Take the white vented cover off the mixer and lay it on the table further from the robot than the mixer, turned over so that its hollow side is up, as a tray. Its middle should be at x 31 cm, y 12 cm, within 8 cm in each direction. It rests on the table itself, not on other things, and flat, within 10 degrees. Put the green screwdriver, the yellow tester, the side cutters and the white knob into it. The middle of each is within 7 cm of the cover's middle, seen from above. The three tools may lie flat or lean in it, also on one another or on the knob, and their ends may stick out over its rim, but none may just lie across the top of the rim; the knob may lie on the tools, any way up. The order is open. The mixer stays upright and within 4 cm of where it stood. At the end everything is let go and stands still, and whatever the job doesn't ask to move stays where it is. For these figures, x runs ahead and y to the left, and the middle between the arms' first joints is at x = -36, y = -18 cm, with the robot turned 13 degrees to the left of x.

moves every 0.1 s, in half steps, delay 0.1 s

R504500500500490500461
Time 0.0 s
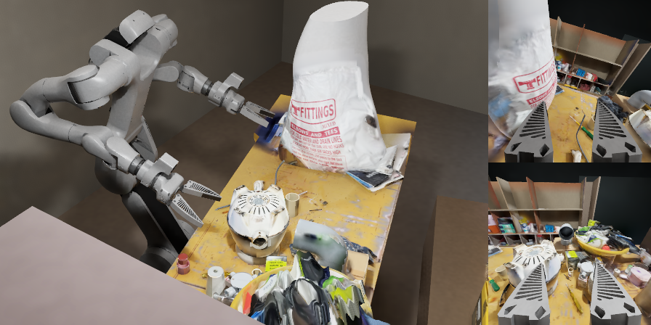C535 R476774570585538463460499408118e335729649 L526770698589534471480474406119e366730738

R508500497499480502461
R513502498500470504479
R519500499500462504500
R522498498498460504500
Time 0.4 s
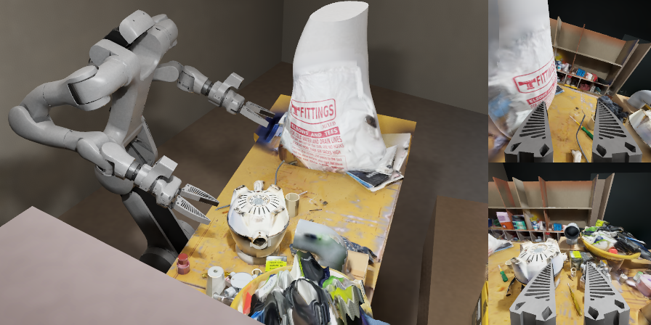C535 R478774570589540477475498403077e335736640 L526770698589534471480474406119e366730738

R523498499499460502500e511556375
R522498498499460502500e513544367
R520498497498458504500
R521498495498458504500
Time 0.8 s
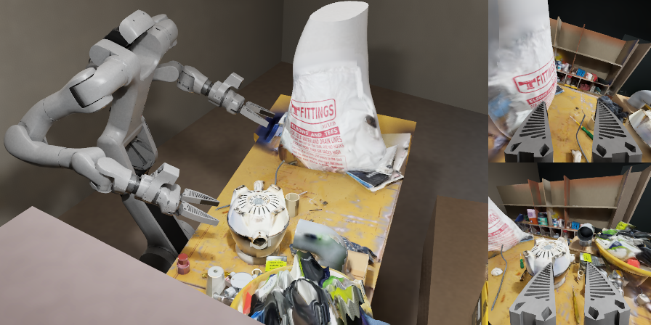C535 R481774570591542502504498400078e338746617 L526770698589534471480474406119e366730738

R522498493498460504500
R522494493496460503500
R522492493496458503500
R523494491496458503500
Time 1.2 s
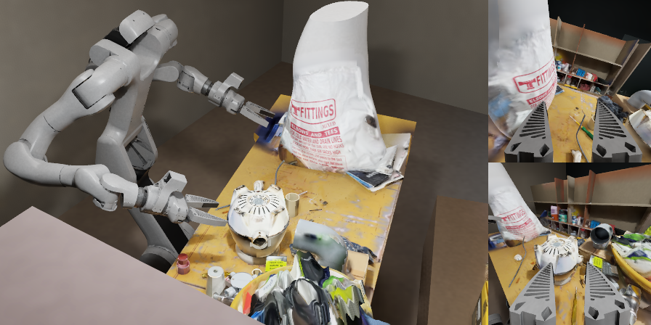C535 R484775570585545528532498405078e345749593 L526770698589534471480474406119e366730738

R523494491496460503500
R524494497499460502500
R527494496497460501500e567456393
R527496496496470500500e548450412
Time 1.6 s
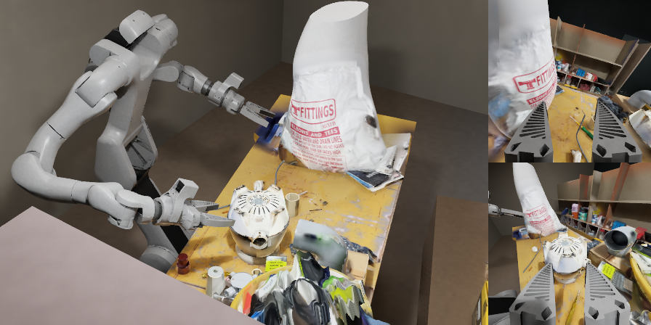C535 R488776571572547551558500418078e357746573 L526770698589534471480474406119e366730738

R520502497495482502500
R514502503497488501500
R513500505500490500500
R513498505500492500500e510464469
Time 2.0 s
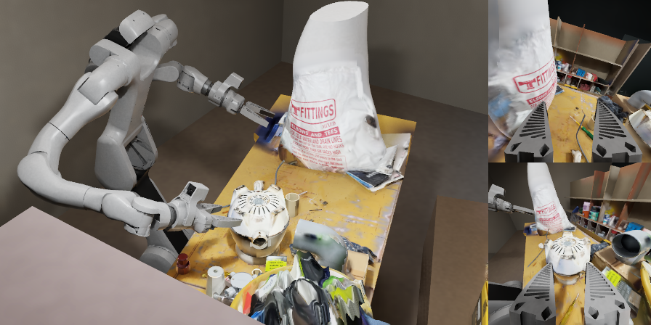C535 R491777571565549559568499426078e364740562 L526770698589534471480474406119e366730738

R512498504498492499500e506458467
R504510505497492501500
R505508503499494502500
R507498499e509478482
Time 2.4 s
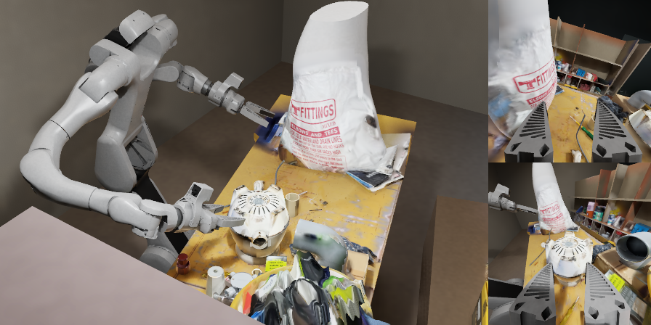C535 R493778572561549562571499430078e366735558 L526770698589534471480474406119e366730738

R504494500e503480486
hold
hold
hold
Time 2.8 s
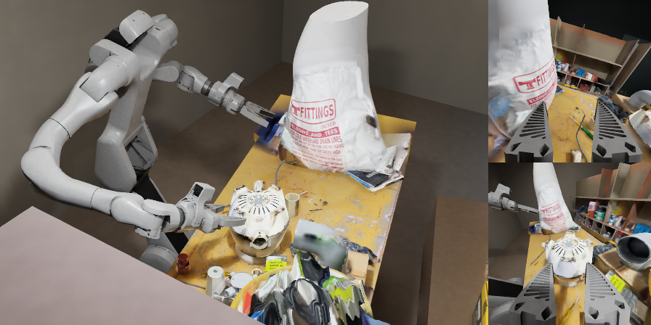C535 R494777573561549562572499431078e367732556 L526770698589534471480474406119e366730738

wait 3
R511508510
R519514519
R527518530 Le508494540
R532516533499498497500 Le511490553
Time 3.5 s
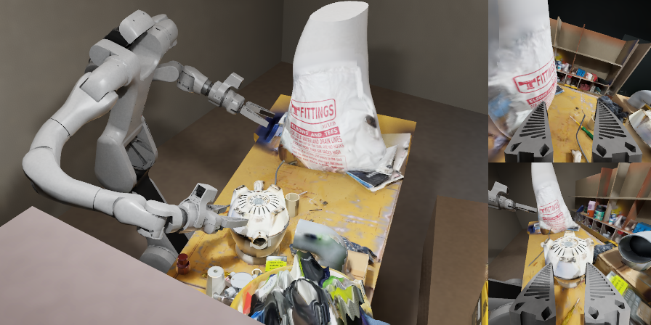C535 R496780575561549562572500430078e368733556 L526769698589534471480474406119e366729739

R530512529
R527508526
R517502516499498497460 Le508492536
R508496506501498498460 Le510492537
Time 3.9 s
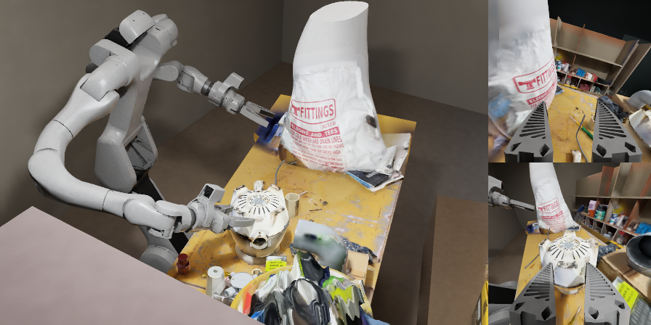C535 R501784580561549562572499431070e370733555 L526769698589534471480474406119e367729744

R504496502501500498460
R502500501500500500460
R502500501500500500460
R502500501500500500460
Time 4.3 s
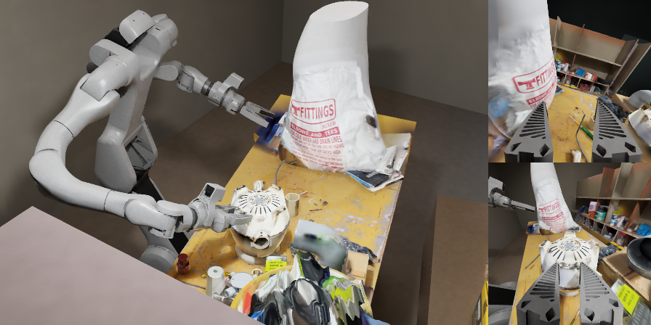C535 R501783580561548563572499431050e371734555 L526770698589534471479474406119e368728747

R502474501 L499502497505504494460
R502448501 L498506495512508486460
R503426508504502500490 L495510488516512482463
R493436517506502505490 L492510485516512482488e514488541
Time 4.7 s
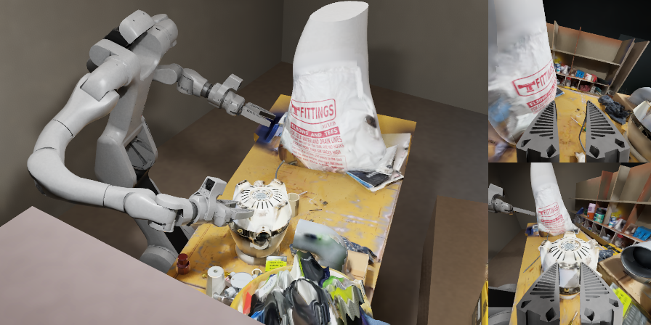C535 R502775579562548562572498430050e371732554 L526770698591530471475481405071e369726750

R493440517508500506490 L492508485516512482494e516492538
R497456528517502511490 L494510486520514479500
R501466537525506517490 L495512484523518474500
R507476538528508519490 L498508478522520471500
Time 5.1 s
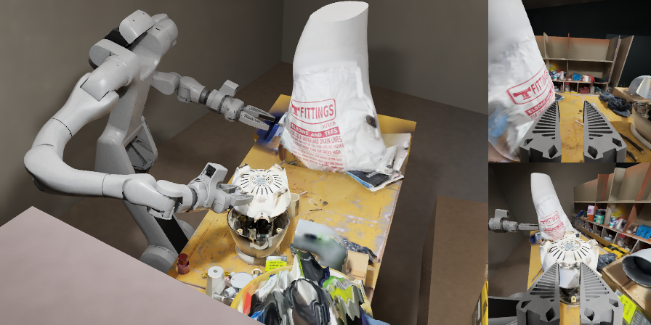C535 R502765583561545565570509429050e371730553 L525772696592521466466498406061e371725756

R506486537531508518490e519520503 L500506479524518472500
R506492532531510518490e517530507 L501504480524518472500
R511488531530510516490 L502502483525518470500
R510490532529510518490 L503502481525518470500
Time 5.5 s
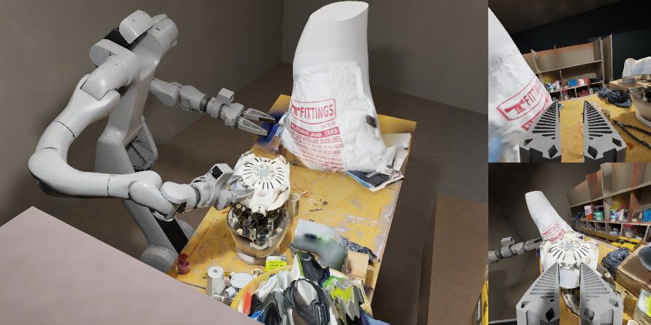C535 R503763591559539570562534429050e374732553 L525774694590510458457521412061e376729760

R507492529529510518490 L503500481523518469500
R506496528531510518490 L507498483523518469500
R506496528531510518490e512532515 L508498484525518470500
R507496529531508518490e511534517 L508496484525516470500
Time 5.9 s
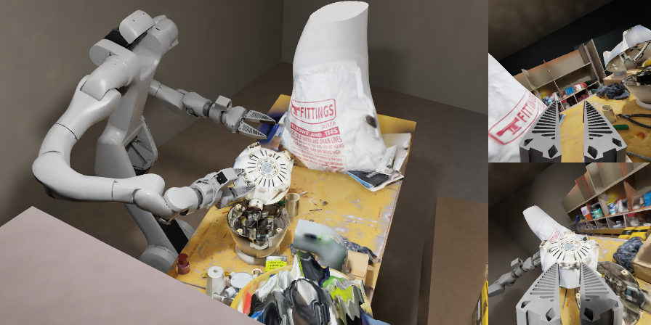C535 R504763597560531573551556435050e375736554 L525775690585500448453545424061e383735764

R507492531532508517490 L508496484522516471500
R508492527530510516490 L510496485522518471500
R506494528532510517490 L510496485525518470500
R503496529532508517490 L510494485525518470500
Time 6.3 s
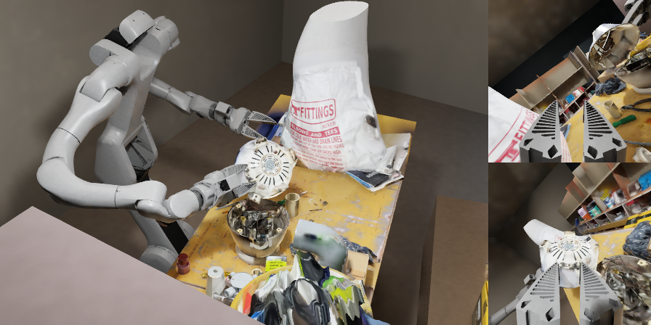C535 R506763602562523575538575446050e377741557 L526775688578494437456566439061e392740767

R504496527531508518490 L510492485523518469500
R506496528531510518490 L510492485523518469500
R505496530532510517490 L512492486523516469500
R502498530534508518490 L512492486525516470500
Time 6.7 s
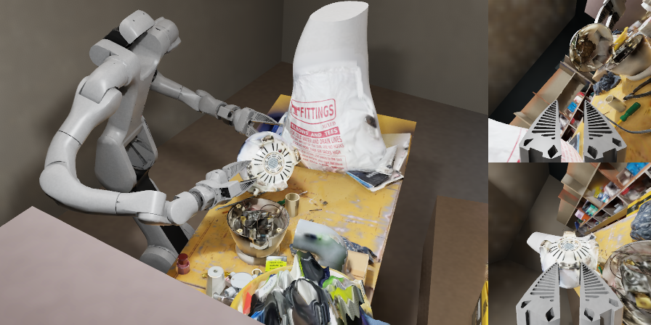C535 R507762607565515574525589461050e376747562 L527775685568491427465583457061e401743770

R500500530533508519490 L512490486524518472500
R501500528531508518490 L512490486522518471500
R501500532531508518490 L512492486523518469500
R502498530532510517490 L512490486523518469500
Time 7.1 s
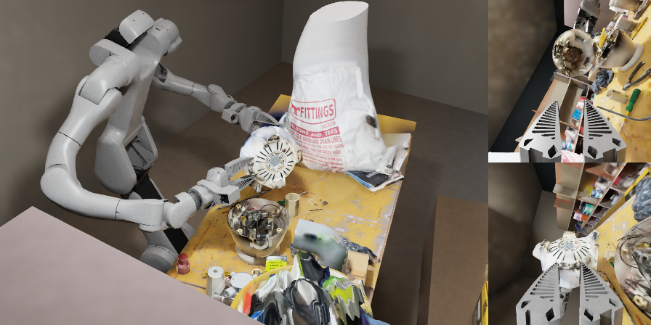C535 R508763613568507573510598481050e374751567 L529774683557491418479595475061e410745773

R505496530532510517490 L512488486525516470500
R504498531532510517490 L513490484525516470500
R504498531532510517490 L511490483523518469500
R504496531534508518490 L514490482523518469500
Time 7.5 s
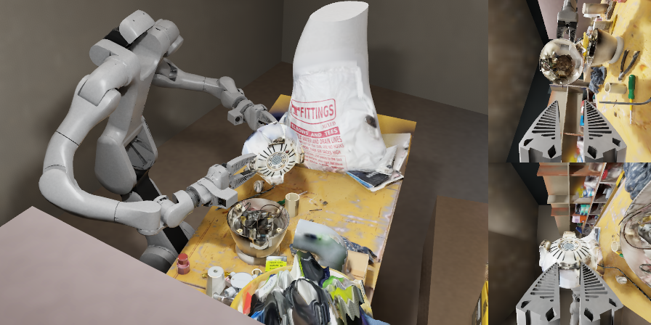C535 R509763619573501568497600502050e370753572 L531774680546496411497600494061e419745775

R504496531531508518490 L516490483525518470500e558476528
R504496531531510518490 L515490481525518470500e559470529
R503496533532510517490e470514545 L516492479525518470500
R503496533532510517490e472514549 L517492473522516471500
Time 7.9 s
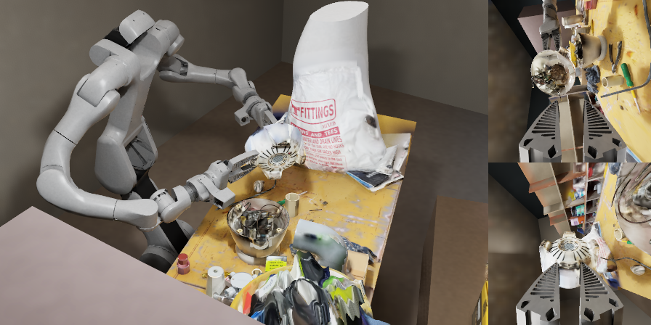C535 R510763625578497563485596524050e364755578 L533774677534504406517598510061e429742779

R505492534532510517490 L519492467522516471500
R505494534530510516490 L518492469516510479500
R505496530527508514490 L515490476507506488500
R504494522521506511490 L510498481504504493500
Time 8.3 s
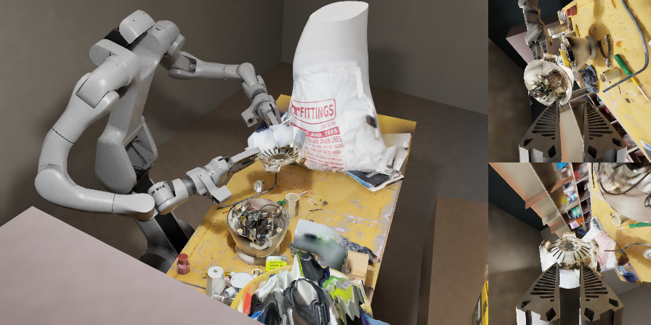C535 R511763631582494557476586544050e359757587 L535773672527511404533592520061e437741780

R502492517517506507490 L509498487503502495500
R501492516513504505490 L509496491
R502494514512504504490 L506500492
R502494513511504506490 L506502492
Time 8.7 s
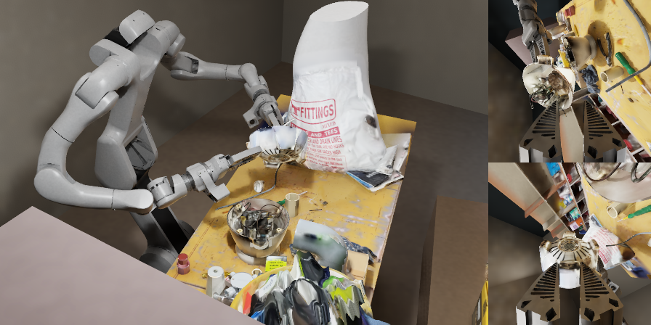C535 R511763635585493553473580554050e357757591 L536773669526511404535592520061e439741779

R501494512511502506490 L506502492
R501492512510502503490 L506500492e505494503
R501492512508502502490 L505500494e505494503
R501492507 L505498496
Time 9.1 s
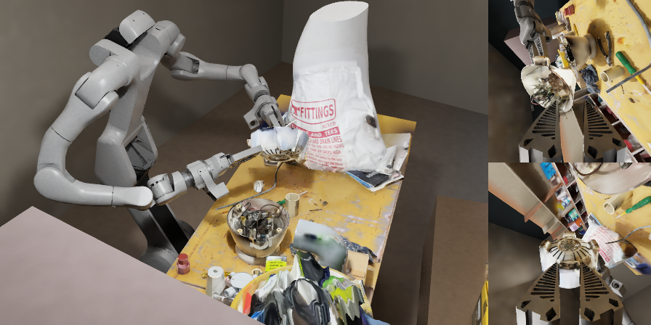C535 R512763637586494551471575559050e356758594 L536773668526511404535591520061e440741779

R498492504
R499494502
R499494502
R499494502
R499494502
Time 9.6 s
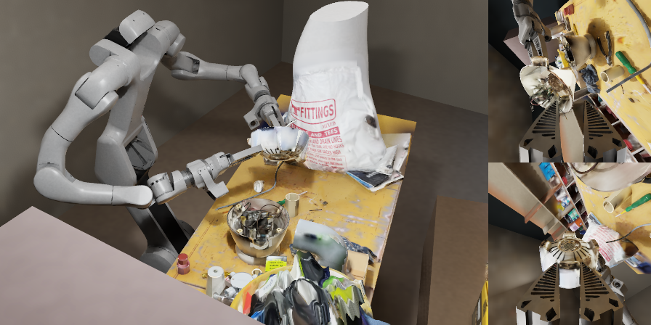C535 R512763637586493551470574560050e355758595 L537773668526512404535591520061e441741779

R499494502
R499494502
R499496502
hold
hold
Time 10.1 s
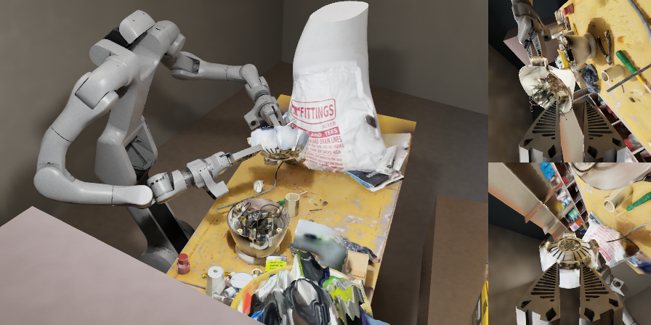C535 R512762637586493550471574560050e355758595 L537773668526511404536591521061e441741779

hold
L503502490
L507504479
L511502465
L516502456
L517502455
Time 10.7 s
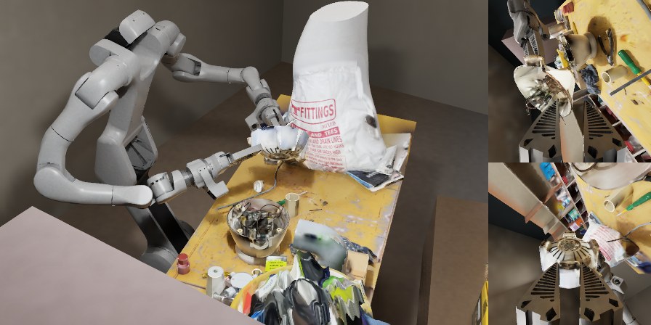C535 R512762638586493550471574560050e355758595 L538775662526512404535591521061e443743777

L519500456
L514498473498498499460
L508496493498498499460
L502500501500500500460
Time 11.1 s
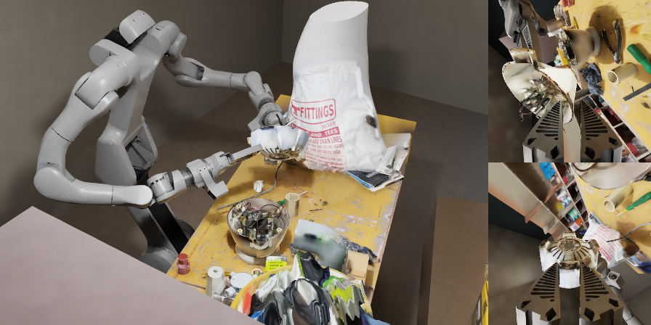C535 R512762638586493551471574560050e355758595 L540775655526511404536591520029e446746774

L502502501500500500484
L500500500500500500493
L500500500500500500494
L499500502500500500494
R500502500500500500530 L499500502
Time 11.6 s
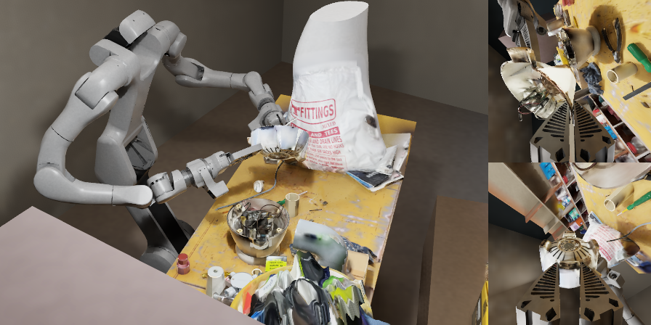C535 R512762638586492551471574561050e355758595 L541775655526511404536591521007e446746774

R500502500500500500530 L500500500
R501502498500500500528 L500500500
R501502498500500500506 L498502499500500500495
L498502499500500500495
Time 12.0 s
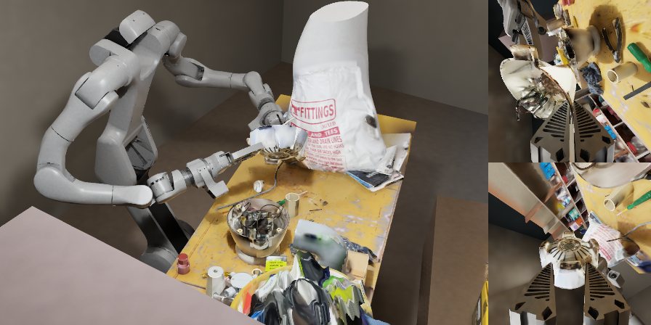C535 R512762638586492551471574561077e355757595 L541775656527511404536591521006e446746774

L498502499500500500495
L498500499
R476502485
R452504470
R438518463495498502470e456466493 L507504495506498501495
R436526462490498502470e460466490 L515508490512496502495
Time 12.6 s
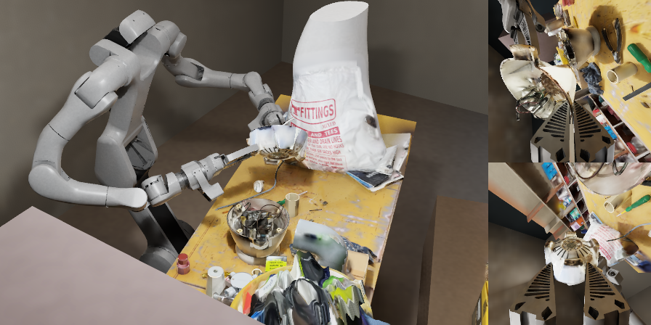C535 R506762633586492551472575560070e352755593 L541776655527512404535591522006e446746774

R436528462490496502484 L518506487512494502495
R457524479494496503500 L510500489508496502495
R470530475481494501500 L523508483517492502495
R472536458468490497500 L539518473529488504495
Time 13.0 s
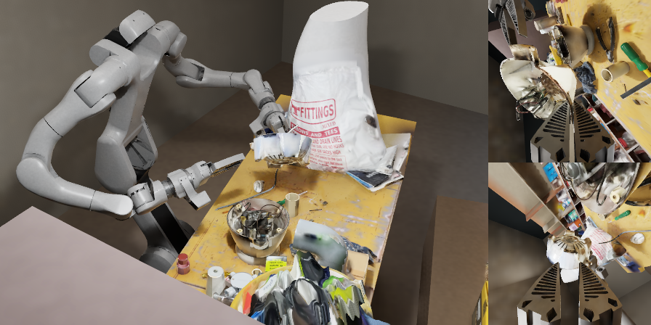C535 R497766626585495553471579554045e347749590 L544778654530522407533589532006e447747773

R473544452461488497500 L552518469535486502495
R476546456462488498500 L561516473536484501495
R479544458463488497500 L569516480533484502495
R481540458463488497500 L574516484533484502495e581492470
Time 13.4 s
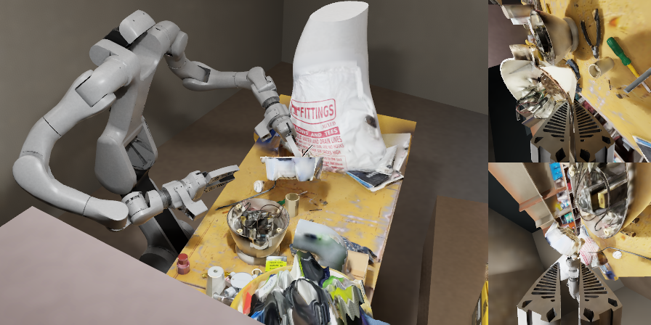C535 R492773617581508559470590530045e348746582 L553786648537546419525579556006e456748769

R490522472476492499500 L557502491521488500495e559490479
R491520475479492498500 L559502499518490500495
R488526471474492498500 L564522499521490502495
R490522468475492496500 L569518502522488500495
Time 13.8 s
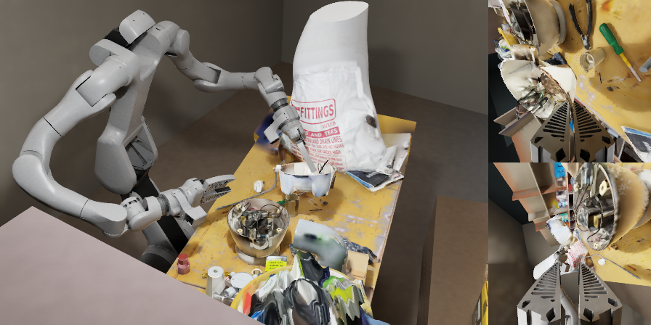C535 R489779610577518561470595511045e350744577 L563791647542560432519568571006e468747763

R490522472477492497500 L573514507521488500495
R491522470476492499500 L575518512520488501495
R491520470476494499500 L580520515520488501495
R492514480483496498500 L560510511513492500495
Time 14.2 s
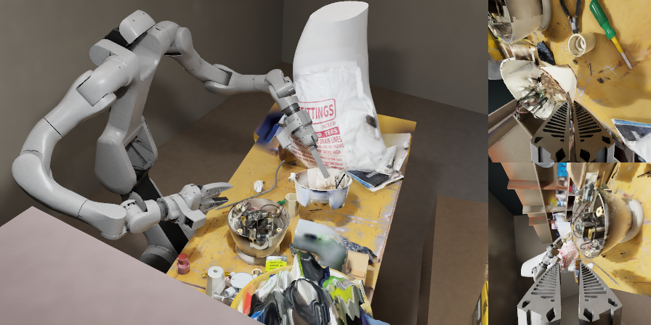C535 R487783604574527562471596493045e352743574 L575798648545570445512557582006e479745756

R491514482483494498500 L559510513512494499495
R489520478479492498500 L564524516516492499495
R490520472477492497500 L569528518520490501495
R494512481483496498500 L551514511513494500495
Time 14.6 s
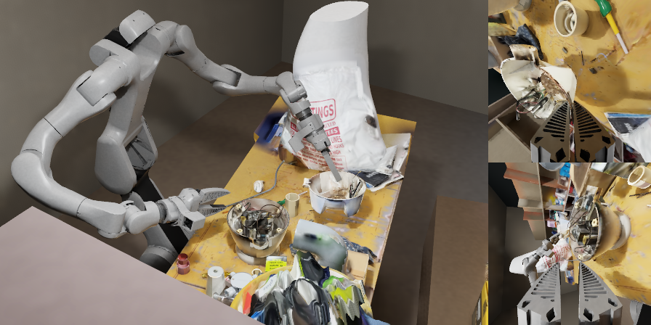C535 R485787600572534561474594479045e353743573 L586803651547576455508548588006e488742749

R492516476479494498500 L547522509512494499495
R486524470472492497500 L546544511512494502495
R490518477477492497500 L538534504508496502495
R488518476474490498500e497480485 L524532501
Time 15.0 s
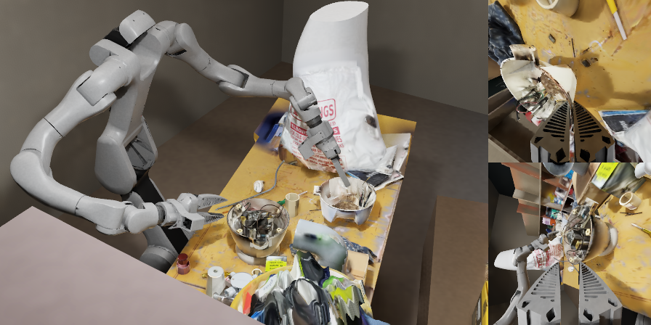C535 R484791594570542558477590464045e354742571 L594811653547580464503539592006e494740742

R485524468466488496500e493476483 L510546498
R484528462462488496500 L504546502
R483528464462488496500 L501538503
R485526465462488496500 L502520501500498500531
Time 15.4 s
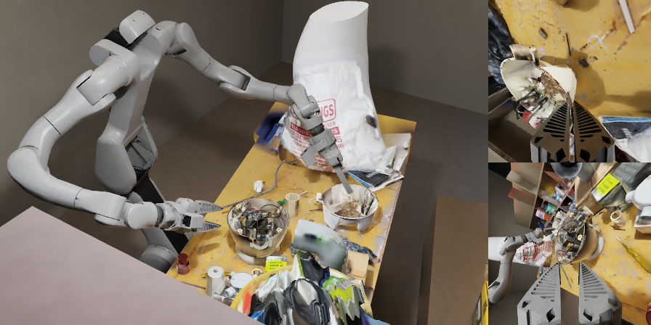C535 R481795587567553552483579442045e353739569 L596819653548580464504539592006e495740740

R486524466462490496500 L502508501500498500531
R485524468462490496500 L491484509500500500524
R484522469464488495500 L479468518
R487520473468488497500 L472450524
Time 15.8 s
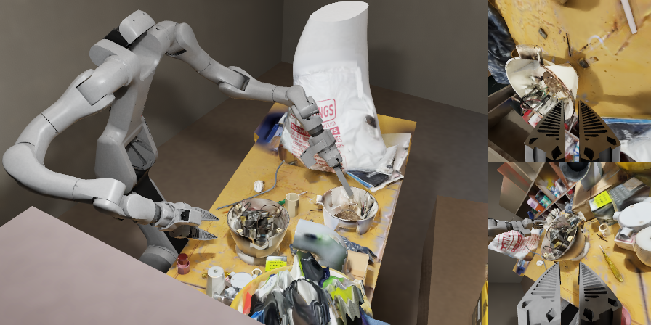C535 R478800580565564541490561421045e350736569 L596817653548580464503539592035e494740741

R489518474471490496500 L470442523
R491512479475492496500 L477448517
R491512482477494497500 L484446514
R491514479475492496500 L486438513e506478523
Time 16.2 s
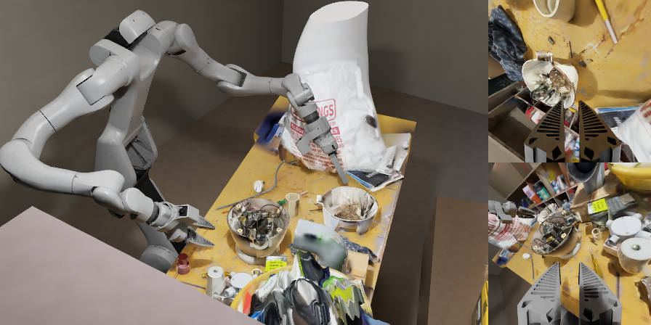C535 R476804575564570533497544410045e347734570 L591806656548580464503539592036e492740746

R491514475473492495500 L489430512e509470525
R489516474471490496500 L500452513
R486520470466488496500 L505480507
R488528467462488496500 L503496504
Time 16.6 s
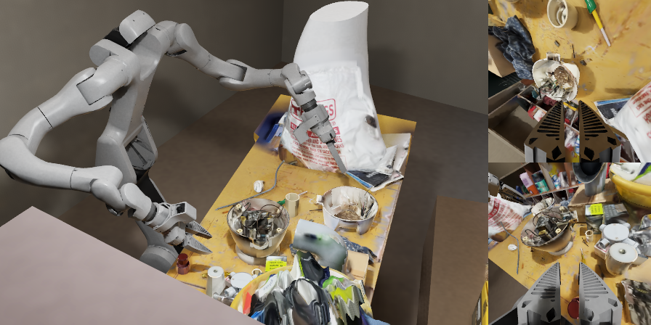C535 R474807569564574522504525403045e344731572 L589796657548580464504539592036e493737749

R489536469463488494500 L503498504e505482512
R493524487480492496500 L503500504e506478514
R502522496492496498500 L506494505
R507528495492498498500
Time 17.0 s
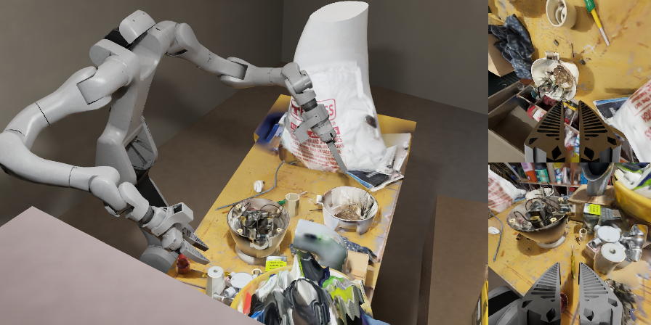C535 R472813564564576511511506401045e340728574 L589796658548580465503538592036e494735750

R510528489492498498500
R514520491494498499500
R512514490494500499500 Le506478514
R512510490495500497500 Le508476515
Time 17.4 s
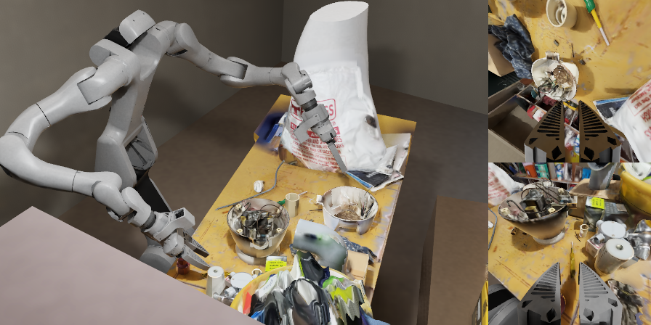C535 R473819564564576509512502401045e341729573 L589796658547581465503539592036e494734750

R511508492 L508492506
R509506491495498497500
R508506493
R507506495
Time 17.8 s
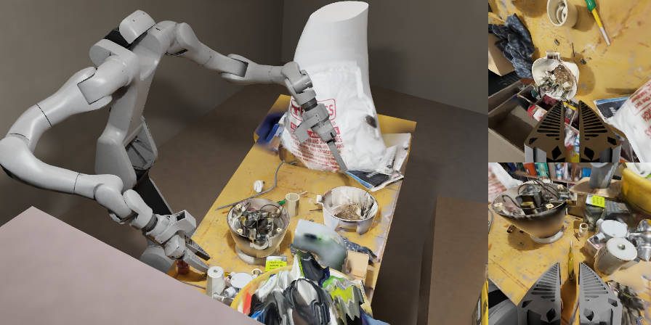C535 R473821563564576508512500401045e342730573 L589796658548580465503539592036e495732752

R508506493 Le505480512
R508502493 Le505478512
R507498495 L508494506
R507496495
